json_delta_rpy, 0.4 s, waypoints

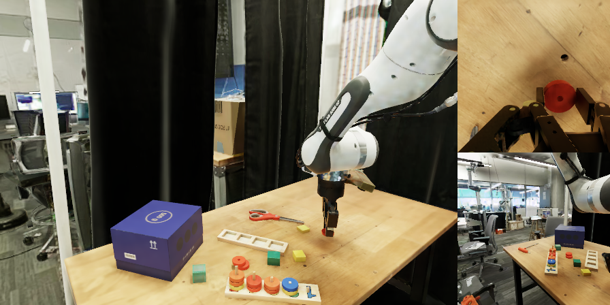R 500 -263 45, -1 -3 -100, -59 81 -2, 35. Camera 139 482 483, 71 -67 -24, -69 -72 -3

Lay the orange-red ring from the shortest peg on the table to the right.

{"arm": {"position": {"x": 8.8, "y": -7.9, "z": -20.6}, "rotation": {"roll": 1.6, "pitch": -0.3, "yaw": 0.5}, "grip": 0.00}}
